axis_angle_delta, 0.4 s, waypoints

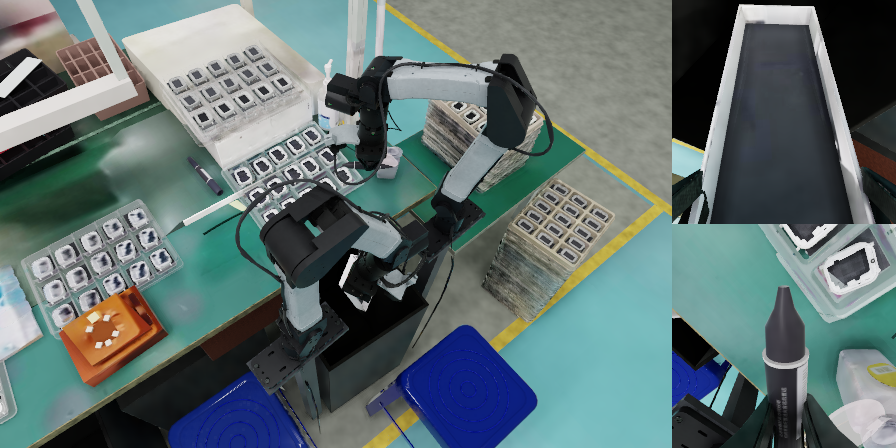R 202 -144 136, 0 0 -100, 75 -66 0, 17. L 46 22 -3, 35 3 -94, -45 88 -14, 79. Camera -261 352 912, 41 -35 -84, -65 -76 0

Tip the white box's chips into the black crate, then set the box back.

right position: 0.0 0.0 0.0; gripper: 0.0
left position: 1.8 2.1 7.3; rotation: -0.52 0.81 0.29 25.6; gripper: 3.8
